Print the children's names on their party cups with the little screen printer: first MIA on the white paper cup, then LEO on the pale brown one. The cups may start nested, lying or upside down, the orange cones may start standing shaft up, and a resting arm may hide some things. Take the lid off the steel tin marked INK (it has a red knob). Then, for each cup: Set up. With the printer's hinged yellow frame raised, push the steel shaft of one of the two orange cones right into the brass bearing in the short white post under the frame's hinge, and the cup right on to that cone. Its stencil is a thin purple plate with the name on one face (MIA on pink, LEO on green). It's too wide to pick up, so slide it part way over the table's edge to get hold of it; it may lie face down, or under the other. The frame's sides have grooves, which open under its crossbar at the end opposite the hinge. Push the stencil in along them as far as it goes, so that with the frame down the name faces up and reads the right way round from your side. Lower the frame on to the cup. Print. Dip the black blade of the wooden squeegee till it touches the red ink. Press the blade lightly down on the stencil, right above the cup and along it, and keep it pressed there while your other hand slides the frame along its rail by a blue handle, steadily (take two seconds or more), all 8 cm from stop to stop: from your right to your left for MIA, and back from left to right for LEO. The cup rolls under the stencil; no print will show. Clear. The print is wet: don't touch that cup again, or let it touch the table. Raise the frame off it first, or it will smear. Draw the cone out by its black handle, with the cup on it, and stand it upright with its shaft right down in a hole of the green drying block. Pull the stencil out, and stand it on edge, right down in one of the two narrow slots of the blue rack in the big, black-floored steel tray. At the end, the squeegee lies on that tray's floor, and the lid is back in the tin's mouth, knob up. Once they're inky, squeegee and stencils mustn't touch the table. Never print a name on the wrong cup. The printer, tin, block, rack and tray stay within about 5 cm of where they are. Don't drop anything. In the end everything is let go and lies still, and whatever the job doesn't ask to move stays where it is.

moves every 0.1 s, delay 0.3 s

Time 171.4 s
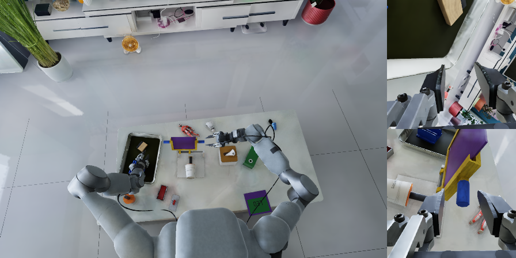C565 R519804367419558508489471595040e623750285 L422843367508560580455431556032e395713290

R488524479515494492500
R489528480515494493500
R490531484515493494500e499512489
R491534484515493494500e497514489
R490536487514493495500
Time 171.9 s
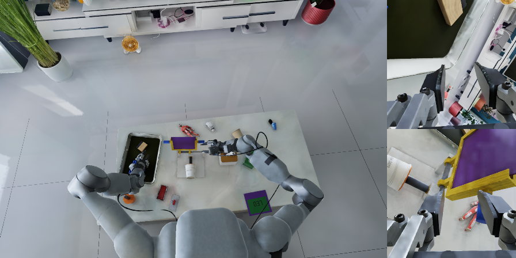C565 R512813359428566522474445579040e626751279 L422843367508560580455431556032e395713290

R490536486514491496500
R494539489514491496500
R498541490514491497500
R499540489513490498500
R501540488512490498500
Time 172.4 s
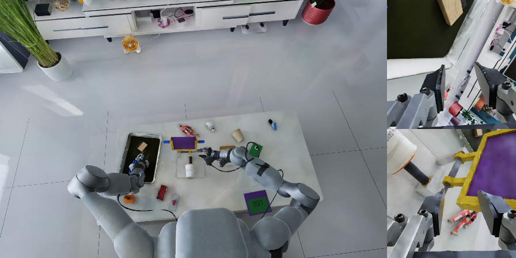C565 R508826356429564531461429558040e625755276 L422843367508560580455431556032e395713290

R503528491507494498500
R503525491505494498500
R502522493507493499500
R503525492506493499500
R504520493504496499500
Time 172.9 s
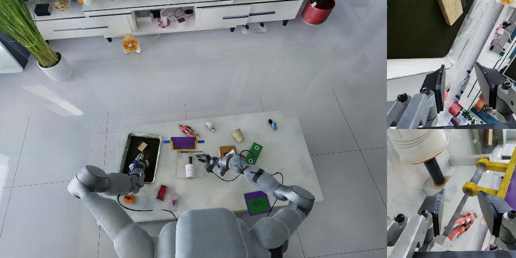C565 R506840353425557533452418532040e623759274 L422843367508560580455431556032e395713290

R504516494503496499500e496507496
R503515493503496499500
R503515495503496499500
R503515494503496499500
R503515494503496500500
